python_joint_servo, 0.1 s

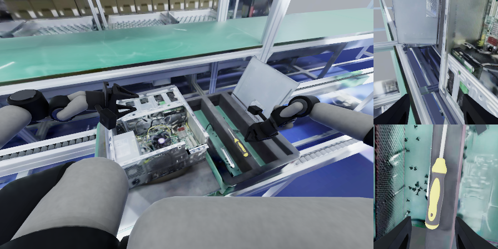R joints -30 60 -39 -107 74 57 2, 473 -212 180, 21 33 -92, 40 -89 -23, 40. L joints 20 85 30 -116 -12 -57 -16, 467 238 377, 44 -81 -39, -18 34 -92, 48. Torso joints 705. Base. Camera 63 62 693, 69 0 -72, 0 -100 0
right.servo_j([-0.528, 1.054, -0.688, -1.871, 1.298, 1.001, 0.032])
right.gripper.move(0.040)
left.servo_j([0.342, 1.481, 0.531, -2.018, -0.207, -0.994, -0.286])
left.gripper.move(0.048)
torso.move(0.705)
base.move(0.000, 0.000, 0.000)

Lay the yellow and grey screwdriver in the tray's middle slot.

right.servo_j([-0.532, 1.024, -0.690, -1.837, 1.286, 1.027, 0.027])
left.gripper.move(0.049)
